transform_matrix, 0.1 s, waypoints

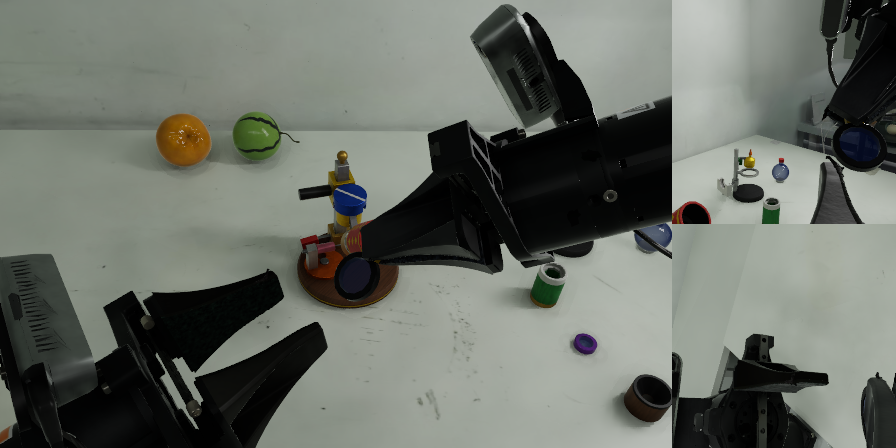R 261 -7 294, 18 83 -52, 32 -55 -77, 4. L 218 53 274, 56 -81 16, -83 -56 6, 42. Camera 18 28 527, 74 -2 -67, -1 -100 1
right matrix: 0.932 0.318 0.176 0.261 0.030 -0.550 0.834 -0.007 0.362 -0.772 -0.522 0.294; gripper: 0.004
left matrix: -0.042 -0.830 0.557 0.218 0.166 -0.555 -0.815 0.053 0.985 0.058 0.161 0.274; gripper: 0.042

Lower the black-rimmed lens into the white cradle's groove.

right matrix: 0.926 0.293 0.240 0.305 -0.006 -0.622 0.783 -0.038 0.378 -0.726 -0.574 0.270; gripper: 0.000
left matrix: -0.044 -0.829 0.558 0.239 0.162 -0.557 -0.815 0.052 0.986 0.055 0.158 0.265
